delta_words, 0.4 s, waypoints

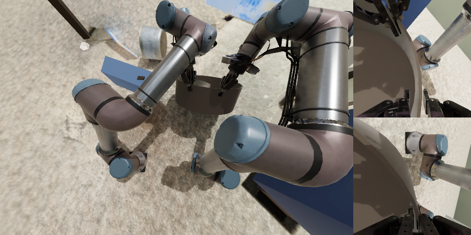R 203 472 252, -46 59 -66, -4 -76 -65, 6. L 59 488 293, 15 58 -80, -53 -63 -56, 25. Camera 837, -4 97 26, 100 4 0

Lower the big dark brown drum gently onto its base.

R right 0 close 6 L right 1 down 1 away 1 tipaway 0 close 25
